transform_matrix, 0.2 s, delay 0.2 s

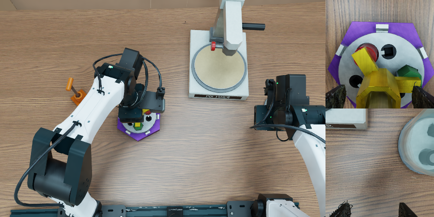R 264 -266 125, 31 -4 -95, -6 -100 2, 42. L 311 109 83, 0 -18 -98, -100 4 -1, 62. Camera 26 45 903, 33 -1 -94, -3 -100 1
right matrix: 0.950 -0.062 0.306 0.264 -0.052 -0.998 -0.042 -0.266 0.308 0.024 -0.951 0.125; gripper: 0.042
left matrix: -0.041 -0.999 0.004 0.311 -0.983 0.039 -0.177 0.109 0.177 -0.012 -0.984 0.083; gripper: 0.062

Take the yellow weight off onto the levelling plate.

right matrix: 0.950 -0.062 0.305 0.263 -0.052 -0.998 -0.042 -0.265 0.307 0.024 -0.951 0.124
left matrix: -0.033 -0.999 -0.002 0.311 -0.984 0.033 -0.173 0.109 0.173 -0.004 -0.985 0.079
